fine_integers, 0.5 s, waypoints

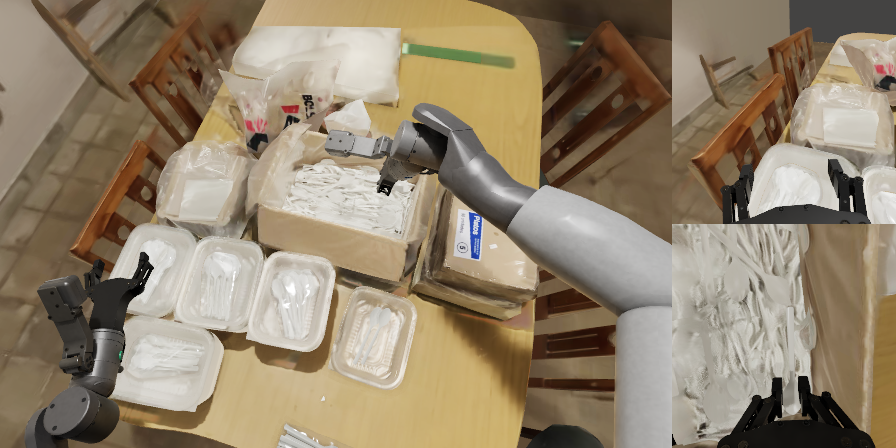R 605 -318 129, 37 -3 -93, 77 -56 32, 15. L 574 209 176, 95 -16 -25, -16 -99 2, 72. Camera 251 -87 803, 39 -14 -91, -33 -94 0
60543,-31798,12869,25644,13578,4737,1513,57445,20933,17638,23909,-1728,18466,7240

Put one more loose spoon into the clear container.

63064,-32231,7735,26230,13071,4556,1488,57445,20933,17639,23909,-1728,18466,7240
